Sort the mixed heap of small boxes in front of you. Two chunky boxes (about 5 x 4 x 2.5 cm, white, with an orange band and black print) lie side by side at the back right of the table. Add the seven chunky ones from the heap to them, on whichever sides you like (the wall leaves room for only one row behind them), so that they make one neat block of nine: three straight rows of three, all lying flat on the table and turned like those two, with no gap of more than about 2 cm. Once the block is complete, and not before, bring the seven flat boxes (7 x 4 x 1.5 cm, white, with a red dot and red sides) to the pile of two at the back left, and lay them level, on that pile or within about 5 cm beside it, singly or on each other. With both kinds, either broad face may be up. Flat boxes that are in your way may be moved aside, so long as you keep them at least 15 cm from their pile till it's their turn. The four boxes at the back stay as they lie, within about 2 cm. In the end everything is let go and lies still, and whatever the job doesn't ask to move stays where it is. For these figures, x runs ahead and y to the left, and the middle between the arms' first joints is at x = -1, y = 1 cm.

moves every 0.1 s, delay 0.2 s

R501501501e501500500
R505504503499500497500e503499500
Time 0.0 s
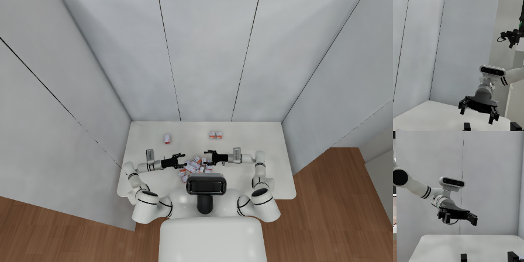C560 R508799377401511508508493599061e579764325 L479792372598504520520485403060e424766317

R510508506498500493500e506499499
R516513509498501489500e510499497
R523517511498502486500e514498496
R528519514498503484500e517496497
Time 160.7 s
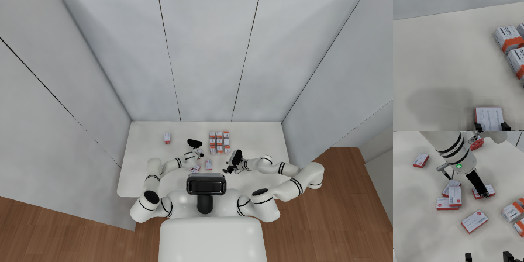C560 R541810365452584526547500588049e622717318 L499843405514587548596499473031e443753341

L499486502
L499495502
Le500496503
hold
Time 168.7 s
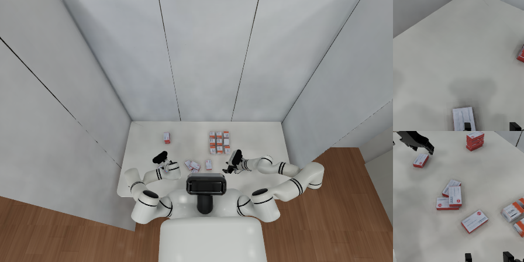C560 R541810365452584526547500588049e622717318 L442831375469587538578499563058e417756328

L502506486500496500500
L501505488500497500500e501497504
L501504491500497500500e500494508
L501502494
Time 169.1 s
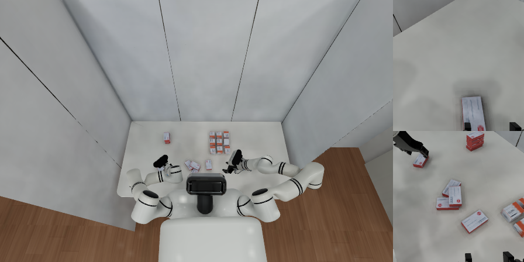C560 R541810365452584526547500588049e622717318 L442833370466587536573500568058e418757328

L501502495500499500500
L501502495500498500500
L500503495e501494507
L500503494500498500500e500492509
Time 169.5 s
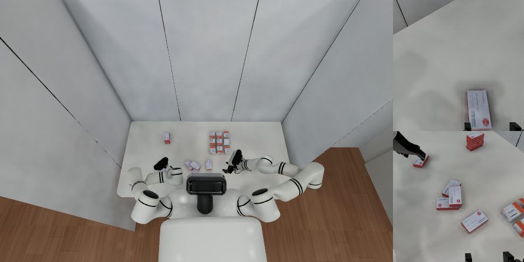C560 R541810365452584526547500588049e622717318 L442833367466587536572500570058e419756330

L500501497
hold
hold
hold
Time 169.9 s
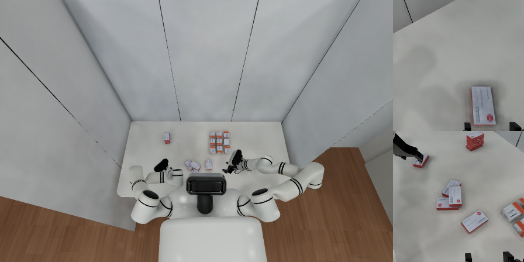C560 R541810365452584526547500588049e622717318 L442834365465587535571500571058e419754331

hold
L492506509
L484513516
L481516517
L483517514
L488516511e495493503
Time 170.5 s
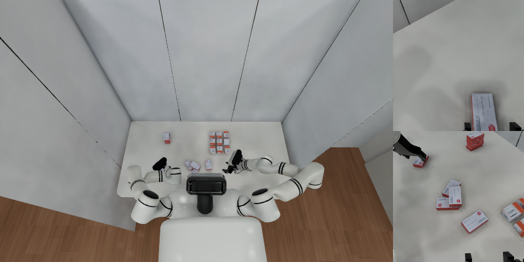C560 R541810365452584526547500588049e622717318 L437839371465587535571500571058e417753331

L491515508e498495504
L497510506
L498506503
L500503502500501499463
